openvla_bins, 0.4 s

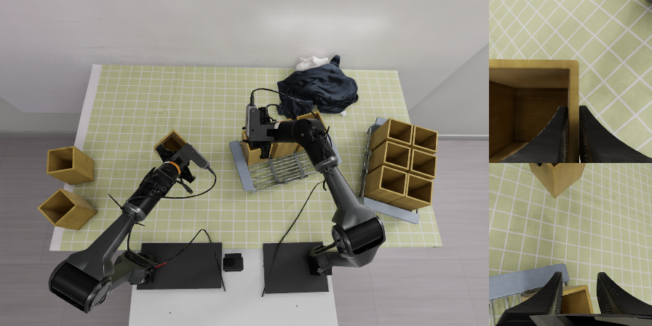R 8 -86 799, -65 -3 76, -4 -100 -7, 30. L -202 -20 857, 4 -31 95, 67 71 20, 6. Camera 982, 4 -35 -94

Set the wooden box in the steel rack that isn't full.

98 136 124 142 119 95 76 158 145 126 130 131 161 0
